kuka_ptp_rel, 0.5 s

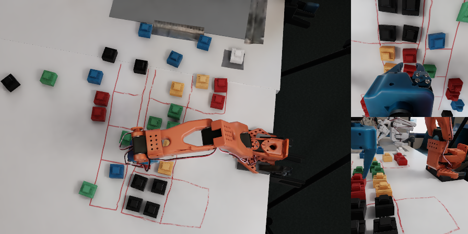R joints -16 33 -31 91 -16, 247 63 53, -1 -3 -100, 100 -3 -1, 27. Camera 150 212 896, 4 -29 -96, -99 -15 0

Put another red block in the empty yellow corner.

PTP_REL {A1 -0.05, A2 2.31, A3 1.12, A4 -3.53, A5 -0.07}
GRIP(27.3)
